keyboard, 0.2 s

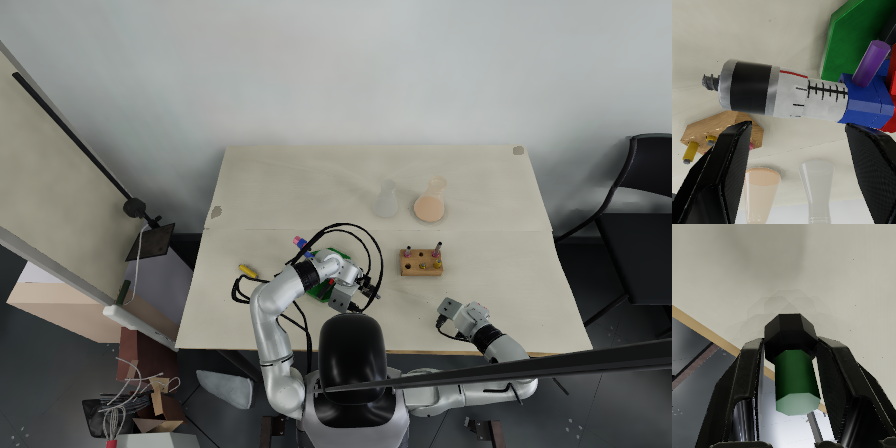R 339 1013 277, 19 98 5, 65 -17 74, 28. L 32 903 384, 17 94 30, -87 0 49, 53. Camera 1053, -2 85 53, 100 3 0

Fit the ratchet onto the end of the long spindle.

R> a11 r1 s2 i5 q5 l1 x28 L> a3 f1 s3 i6 e5 j2 z2
